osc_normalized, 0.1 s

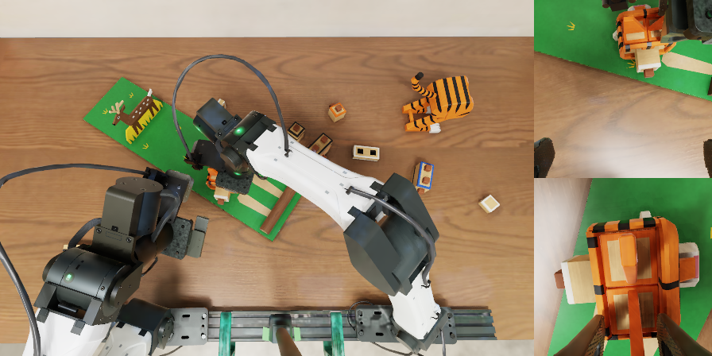R 307 103 92, 7 22 -97, 97 -26 1, 33. L 199 189 190, 50 -16 -85, -30 -95 0, 91. Camera 65 33 784, 33 -1 -95, -1 -100 0

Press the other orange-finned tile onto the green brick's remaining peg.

[-0.007, -0.010, 0.053, 0.003, -0.003, 0.000, 0.27, 0.000, 0.000, 0.000, 0.000, 0.000, 0.000, -1.00]
